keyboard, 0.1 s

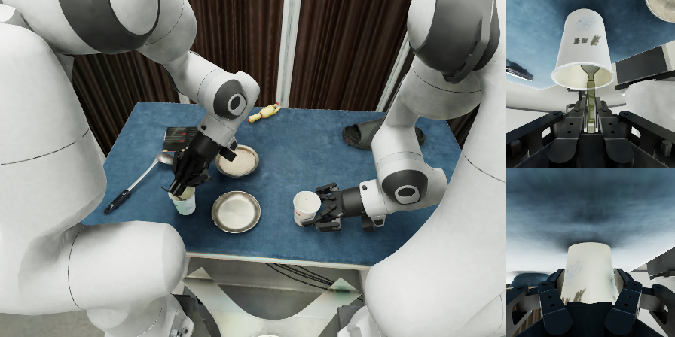R 144 707 435, -86 51 9, -13 -3 -99, 59. L -195 632 460, -57 56 -60, 72 -2 -69, 9. Camera 746, 0 77 64, 100 0 0

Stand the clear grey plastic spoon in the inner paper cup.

R> x1 L> x9
